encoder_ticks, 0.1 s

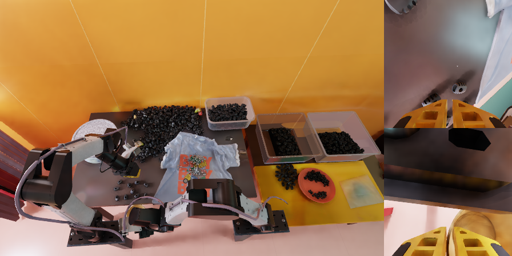R joints 87 128 63 14 1 -14, 28 182 -44, 5 64 -77, 98 12 16, 5. L joints -10 95 49 -51 35 8, 211 178 44, -20 -54 -82, -21 -79 58, 3. Camera -133 -35 885, 56 -4 -83, -6 -100 0
3035,3501,2765,2207,2061,1890,5,1933,3131,2601,1472,2446,2141,3

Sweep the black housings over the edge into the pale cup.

3024,3506,2782,2195,2035,1873,0,1945,3187,2596,1520,2495,2184,3
